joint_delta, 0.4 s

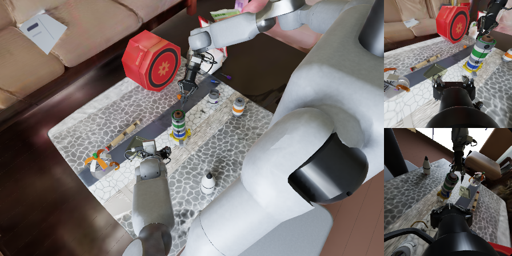R joints 0 58 -61 51 15 34 -57, 508 -93 134, -15 62 -77, 82 52 26, 3. L joints 37 -44 37 -85 -48 12 4, 480 112 72, 51 -52 -69, -68 -73 5, 78. Camera 28 449 992, 36 -46 -82, -79 -62 0

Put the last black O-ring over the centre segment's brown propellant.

R490501526499487498489499 L416430476554425752411470
